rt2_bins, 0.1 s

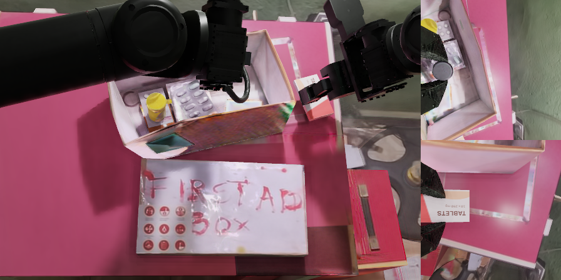R 558 -254 60, 24 9 -97, 33 -94 0, 36. L 546 -41 186, 44 -3 -90, -5 -100 1, 27. Camera 150 6 859, 36 -6 -93, 1 -100 7

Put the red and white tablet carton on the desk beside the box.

0 129 128 120 128 127 128 176 132 116 118 128 128 128 202
